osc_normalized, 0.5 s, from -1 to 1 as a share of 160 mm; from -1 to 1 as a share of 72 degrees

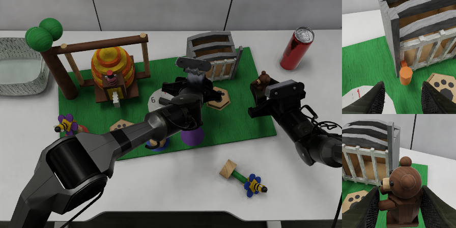R 423 -234 135, 87 34 -35, 38 -92 4, 41. L 436 -60 116, 69 -11 -71, -16 -99 -1, 36. Camera -1 -8 889, 41 1 -91, 2 -100 0

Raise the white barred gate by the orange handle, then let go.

[-0.002, -0.003, -0.006, 0.000, 0.002, 0.001, 1.00, 0.138, -0.057, -0.160, -0.007, 0.001, -0.002, 0.27]
